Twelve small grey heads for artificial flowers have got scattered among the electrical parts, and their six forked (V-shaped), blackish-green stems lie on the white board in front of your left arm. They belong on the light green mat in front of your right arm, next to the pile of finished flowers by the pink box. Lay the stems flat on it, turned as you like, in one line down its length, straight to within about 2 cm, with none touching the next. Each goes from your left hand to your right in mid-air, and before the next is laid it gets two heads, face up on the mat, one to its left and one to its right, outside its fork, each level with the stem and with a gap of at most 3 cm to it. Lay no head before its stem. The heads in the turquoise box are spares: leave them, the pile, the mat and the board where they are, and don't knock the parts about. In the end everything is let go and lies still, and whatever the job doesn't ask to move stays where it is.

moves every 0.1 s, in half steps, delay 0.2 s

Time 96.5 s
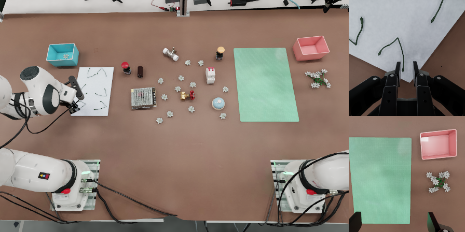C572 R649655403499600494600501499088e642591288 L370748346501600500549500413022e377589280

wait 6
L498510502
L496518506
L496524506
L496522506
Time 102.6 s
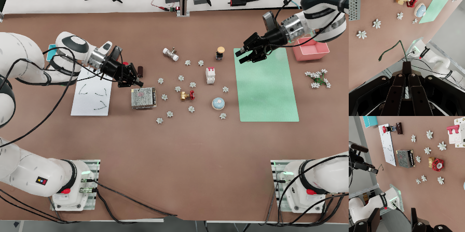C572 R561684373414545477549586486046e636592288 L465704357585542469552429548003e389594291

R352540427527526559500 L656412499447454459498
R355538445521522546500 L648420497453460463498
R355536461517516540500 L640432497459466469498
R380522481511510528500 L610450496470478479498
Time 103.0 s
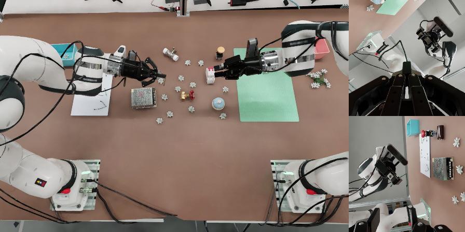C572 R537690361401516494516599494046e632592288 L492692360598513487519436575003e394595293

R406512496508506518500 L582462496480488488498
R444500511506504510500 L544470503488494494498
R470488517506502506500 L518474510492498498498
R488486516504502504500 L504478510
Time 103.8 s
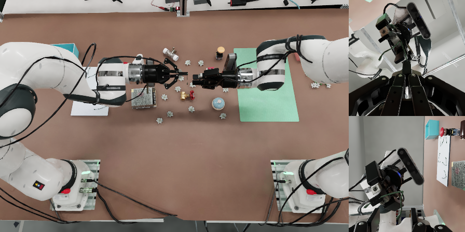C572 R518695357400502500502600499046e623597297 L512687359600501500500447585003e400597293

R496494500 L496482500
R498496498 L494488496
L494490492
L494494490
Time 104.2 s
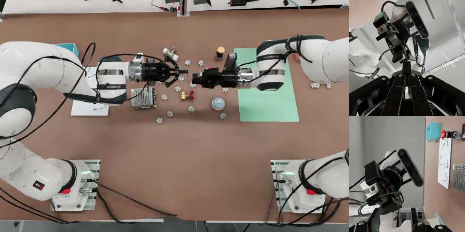C572 R517694357400501501501600500046e623597297 L512685360600500500500448586003e400597293

L496498488
L494502488
L494504490
L496504492
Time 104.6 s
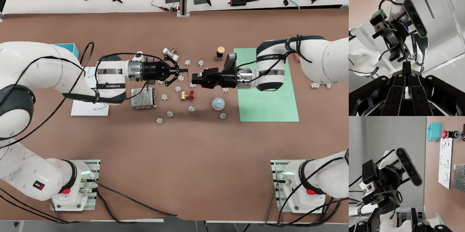C572 R517694357400501501501600500046e623597297 L512684360600499500500448586003e399596292

L498502496
hold
hold
hold
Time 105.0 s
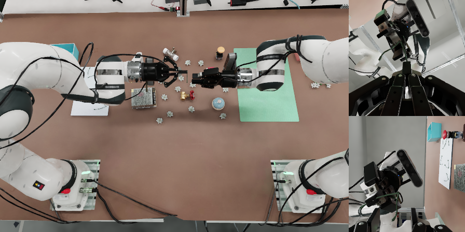C572 R517694357400501501501600500046e623597297 L511684359600500499501448586003e399596292

hold
R490500498498498500474
R482500498496498500474
R482500498496500500474
R478502502494500500489
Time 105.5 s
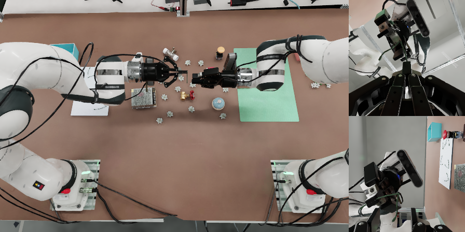C572 R517694357400500501500600500038e623597297 L511684359600500499501448586003e399596292

R478504504494500498500
R476506505492500498500
R472506507492500498500
R470508509490500498500
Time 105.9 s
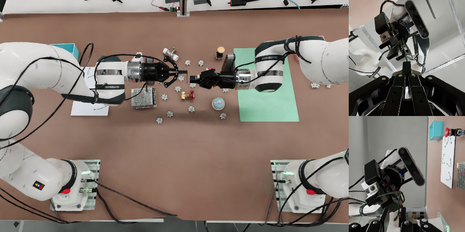C572 R515693356400499501499600499020e623597297 L511684359600500499501448586003e399596292

R468510509490500496500
R474510509490500496500
R478510510492500496500
R482510510492498496500
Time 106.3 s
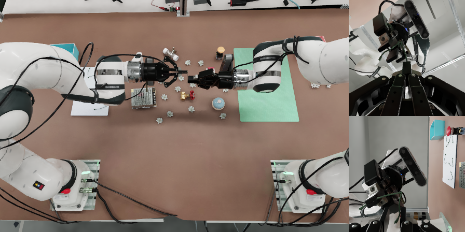C572 R513692356400498501498600498020e623598297 L511684359600500499501448586003e399596292

R484510510492498494500
R486510508492498494500
R486510508494498494500
R488508504496498496500
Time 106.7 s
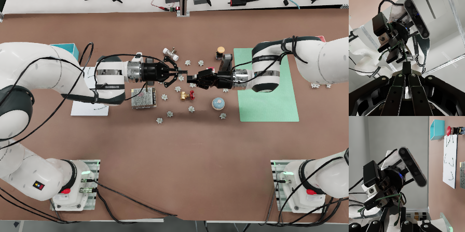C572 R512693356400498501498600497020e622598298 L511684359600500499501448586003e399596292

R492506502
R498506502
R502504502
R504502502
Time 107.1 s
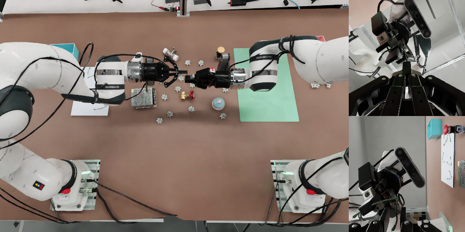C572 R510693357400500501500600495020e621599298 L511684359600500499501448586003e399596292

R504500500
R502498498
R502498496
R500498496
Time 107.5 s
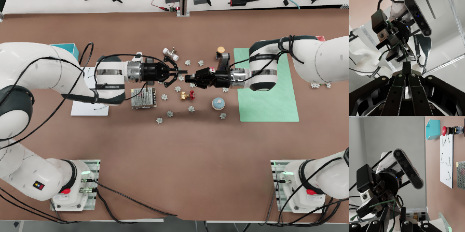C572 R511694357400501501501600495020e621599299 L511684359600500499501448586003e399596292

R500498496
R500498496
R502498498
R502498498
hold
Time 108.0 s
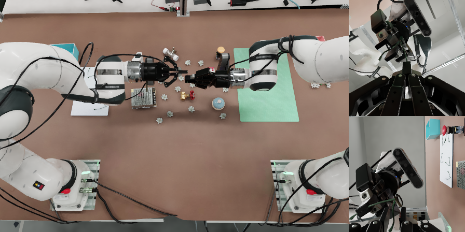C572 R511694357400501500501600495020e621599299 L511684359600500499501448585003e399596292

hold
R500496498500500500480
R500494498500500500480
R500494498500500500481
R500496498500500500495
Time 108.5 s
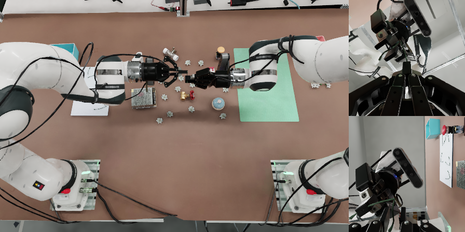C572 R511694357400501500501600495012e621599299 L511684359600500499501448585003e399596292

hold
hold
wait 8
L500500500500500500520
L498500500500500500520
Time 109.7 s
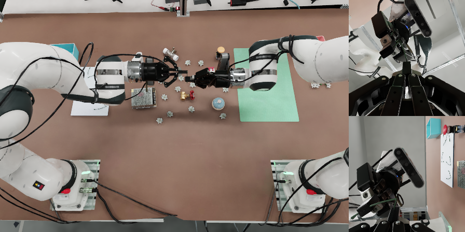C572 R510694357400500500500600495002e621599299 L511684359600500499501448585003e399596292

L472504501500502502520
L448508505500502504508
R526504497500500496498 L402530518500512522500
R552508495498498494498 L363548529497520538500
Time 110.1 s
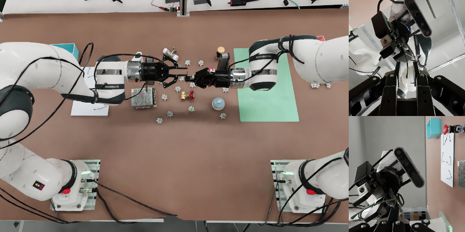C572 R510693357400500500500600495002e621599298 L511684359600500499501448585023e399596292

R600524488496490478498 L335562545497526554500
R638536487493484462498 L327566560499530564500
R666548485491478446498 L333572566499532570500
R676552480491474436498 L342578571500532572500
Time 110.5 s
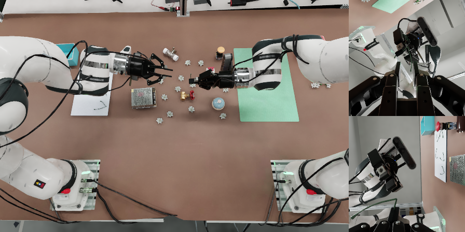C572 R517697355400507495508600494002e623597296 L492693363597520486522451584023e395595293

R677556474491470430498 L348586573502532572500
R673560470490468428498 L352596575505532570500
R669566468494470428498 L352604577511530566500
R667572467497472430498 L350604579515530564500
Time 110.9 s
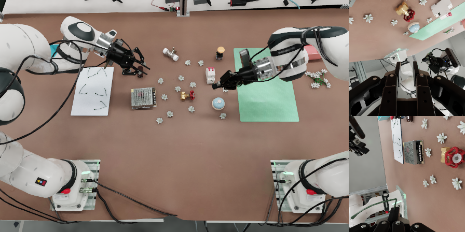C572 R544706352411540479543590493002e631593289 L466703372579554470553465577023e392596296

R667576467505474432498 L348602579523528560500
R669578466511476434498 L346598579531526557500
R671576466521478438498 L346596577539524553500
R671572464527480441498 L346592573543524551500
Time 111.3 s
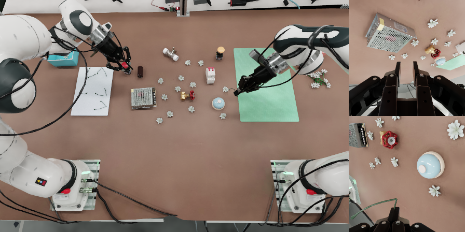C572 R569717349438571467575567502002e635590283 L442717382550580466574481565023e393600303

R673570460535482445498 L347594567545528549500
R675570458539482447498 L347600557545530549500
R671576454541482449498 L367600543539526541500
R667584451539482451498 L385598534533524535500
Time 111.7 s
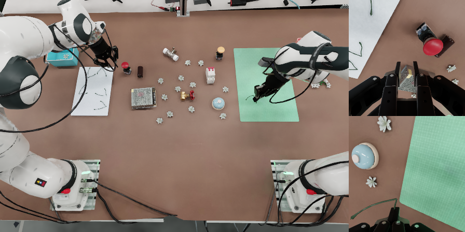C572 R595729346468591475591537518002e637589276 L418730395522596482584490553023e394602306

R635590457533484459498 L420586518523520524500
R609594460525488469498 L444574511516516518500
R567584471512490480498 L468556503508512512500
R538578481504494488498 L482542500504508508500
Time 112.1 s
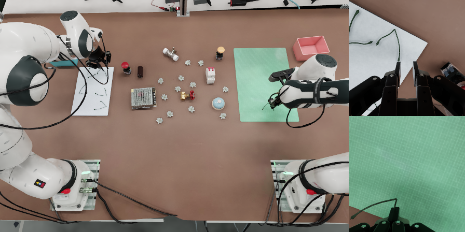C572 R619741342494600496595507530002e639588270 L402743401505600497590497544023e396605309

R518568490496496494498 L488524498502508504500
R508562496494496496498 L490514498502506502500
R504548496492496498498 L490506498502506502500
R502536498492498498498 L492504498
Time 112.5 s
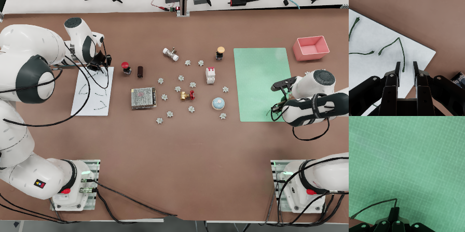C572 R625749339500600503595499532002e638588275 L400749402501600499590499543023e398607312

R500526500492498498498 L492504496
R500520502492498500498 L492504496
R502518500494498500498 L492506496
R502518498492498500498 L492506494
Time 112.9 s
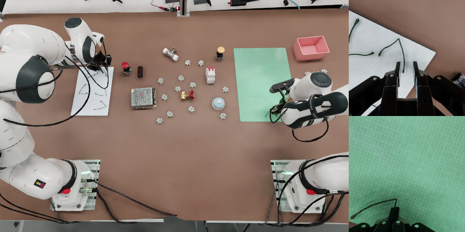C572 R625752339501600502595499533002e638589280 L400749402501600500591499542023e398608312

R502518498492498500498 L494504494
R502516498494498500498 L498502496
R502510500
R502504498
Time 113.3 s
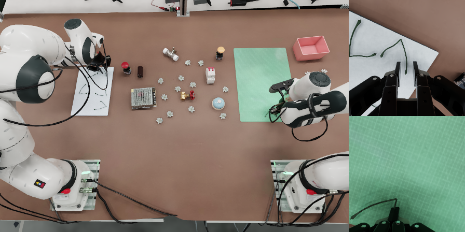C572 R625753339501600501595499532002e637590282 L399750401501600500592500540023e398608312

hold
R502496498
R500496498
R500496498
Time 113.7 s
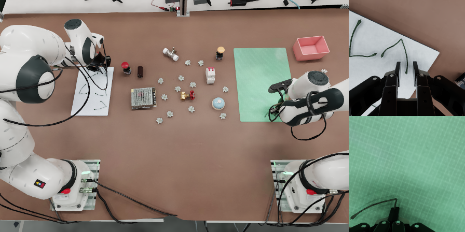C572 R625755339501600499594500533002e637591285 L399750401500600500592500540023e398608312

R500496498
R500496498
R500496498
R500496498
R500496498
R500494498500500500540
R500494498500500500540
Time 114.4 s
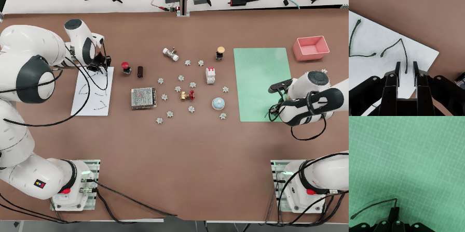C572 R625755339501600499594500533002e637591285 L399750401500600500592500540023e398608312

R486476498500496500540
R470458497500494500540
R422446496502484500540
R380440497504476500540
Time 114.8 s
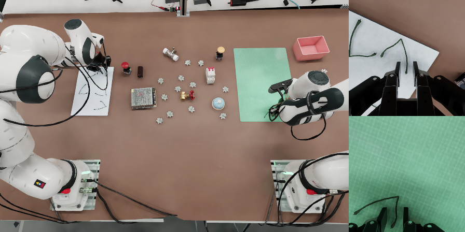C572 R625754338501600498594500534032e637590283 L399750401500600500592500540023e398608312

R342446493504468500537
R322458490504468500525
R314472490502468500512
R312484492500470500500
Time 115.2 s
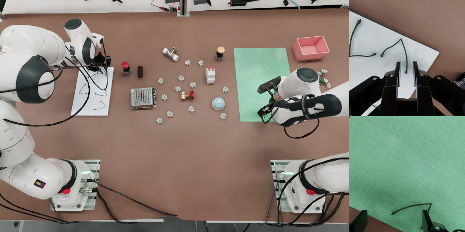C572 R609747337501600499588500547082e634589276 L399750401500600500592500540023e398608312

R312492494500470500500
R310502496498468498500
R308510498496468498500
R306516500496468498500
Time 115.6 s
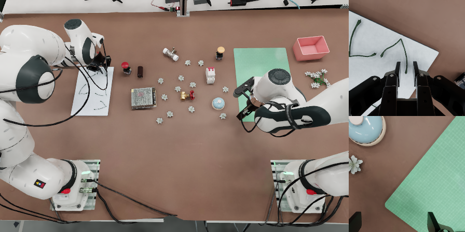C572 R582741335501600501578499563088e630589274 L399750401501600500592500540023e398607312

R304520502496468500500
R302522502496468500500
R302522500496468498500
R300522500496468498500
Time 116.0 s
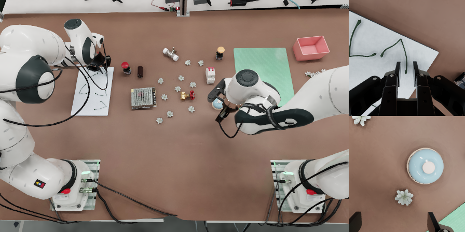C572 R555739332500600501564499577088e623592282 L399750401501600500592500540023e398607312

R300522502498468498500
R300524504498470498500
R300528504500470498500
R300534506500468498500
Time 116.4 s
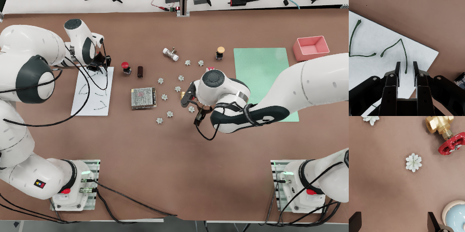C572 R527737330500600500547500588088e612599291 L399750401501600500592500540023e398607312

R300548508500468498500
R302562508500466498500
R332586512500470498500
R362608517500476498500
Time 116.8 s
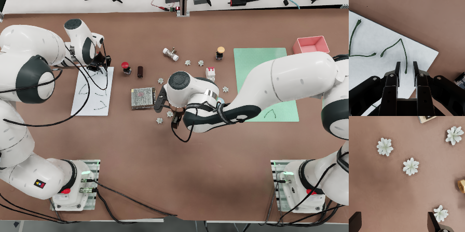C572 R499736327500600500531500595088e599610298 L399750401501600500592500540023e398607312

R407614524502486496500
R443612527504492496500
R469592527506496496500
R485574526506498496500
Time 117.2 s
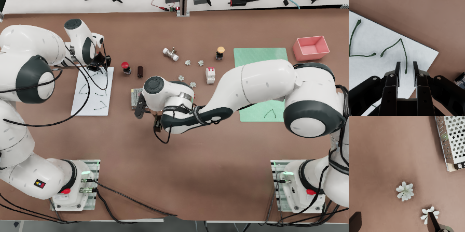C572 R481745326500600498520502598088e586624302 L399750401501600500592500540023e398607312

R492552522506498498500
R494540520506498498500
R496536518508498498500
R496536518508498498500
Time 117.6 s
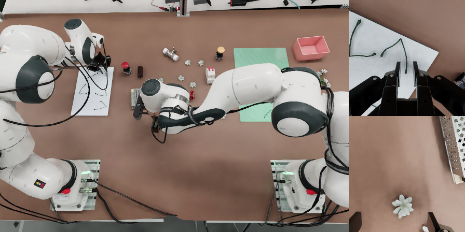C572 R478751327500600497519503598088e583631304 L399750401501600500592500540023e398607312

R498536516506498498500
R498536516506498498500
R496534512
R494528508
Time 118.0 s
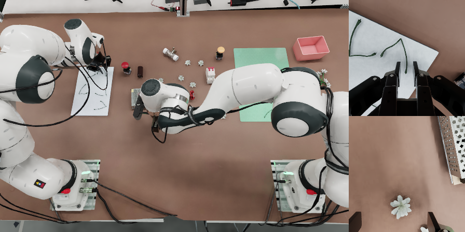C572 R479752328501600498518502598088e582631304 L399750401501600500592500540023e398607312

R492516504
R492506502
R496496502
R500492502
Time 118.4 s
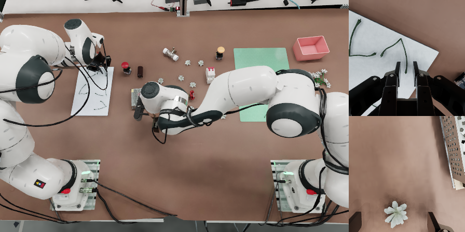C572 R478756329501600500517500599088e581634304 L399750401501600500592500540023e398607312

R502492500
R504494498
R506496498
R506496498
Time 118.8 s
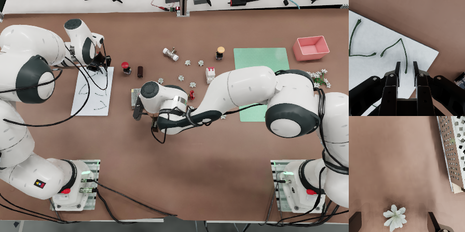C572 R477756329501600500517500599088e581635304 L399750401501600500592500540023e398607312

R506496498
R506496498
R506496498
R504496498500500498460
R502496500500500498460
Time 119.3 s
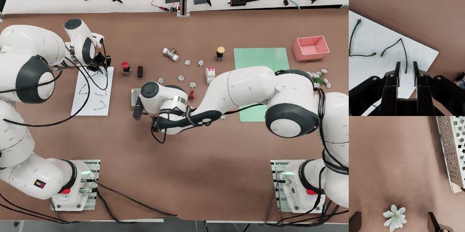C572 R477756329501600500518500598088e581635304 L399750401501600500592500540023e398607312

R502496500500500498460
R502496500500500498460
R502496500500500498460
R502498500500500498460
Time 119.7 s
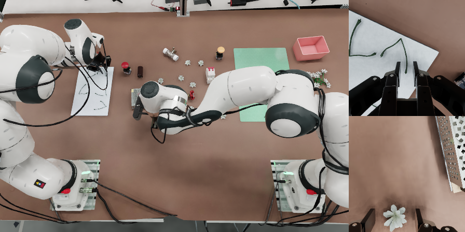C572 R477756329500600500518500598052e581635304 L399750401501600500592500540023e398607312

R502498498500500498463
R502500500500500498475
R508476500500500500475
R512452502500500500475
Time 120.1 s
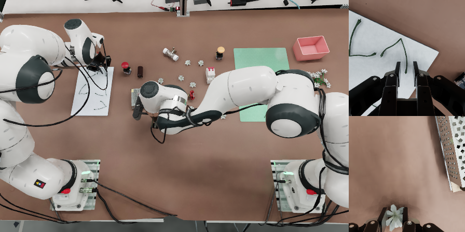C572 R477755329501600500518500598025e581634304 L399750401501600500592500540023e398607312

R554426503
R598408502
R654422499
R692440496
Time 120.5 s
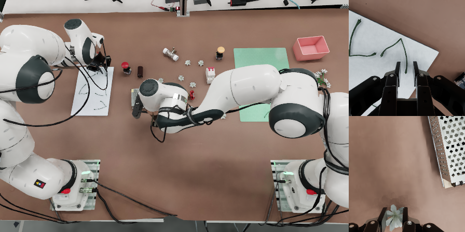C572 R479750331501600502518498598025e583630304 L399750401501600500592500540023e398607312

R712468492494500502490
R720490489494498504490
R718500487494496504490
R710502486496496506490
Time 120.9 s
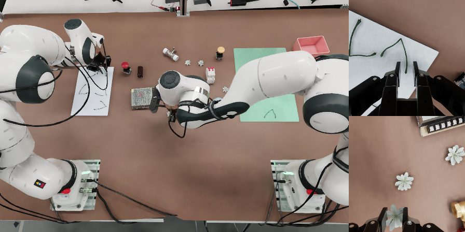C572 R502742334503600502520497598025e597613302 L399750401501600500592500540023e398607312

R704500488496496506490
R698496492498496506490
R696492494500496508490
R694492498502496508490
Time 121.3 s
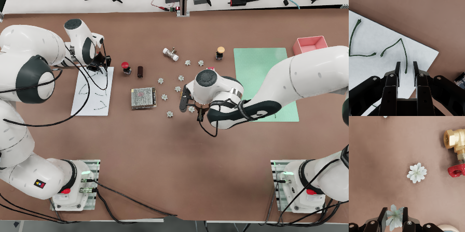C572 R533744334504600500520499598025e612601296 L399750401501600500592500540023e398607312

R692490500502496508490
R692490504504496506490
R690490508504496506490
R690490512506496506490
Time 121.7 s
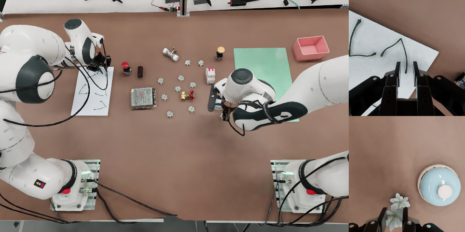C572 R563745334503600498520501598025e623594287 L399750401501600500592500540023e398607312

R690490514508496506490
R690490516508498504490
R690494516508498504490
R690498518508498504490
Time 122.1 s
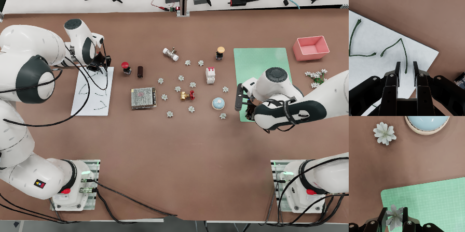C572 R592746335503600497519503598025e630590278 L399750401501600500592500540023e398607312

R672504518508496506490
R656510517508496504490
R616518514508496504490
R584522514508496502490
